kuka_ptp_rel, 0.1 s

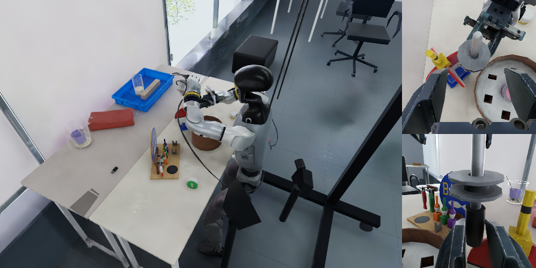R joints -28 -71 51 6 75 -38 44, 302 -120 159, 49 87 9, 87 -49 4, 17. L joints -109 29 -58 18 -53 62 -54, 296 -93 238, 5 -64 -76, -100 0 -6, 53. Camera -102 813 966, 26 -66 -70, -93 -38 1

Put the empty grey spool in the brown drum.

R: GRIP(0.0)
L: PTP_REL {A1 0.59, A2 -1.01, A3 0.03, A4 0.23, A5 0.01, A6 0.01, A7 1.03}
L: GRIP(54.0)
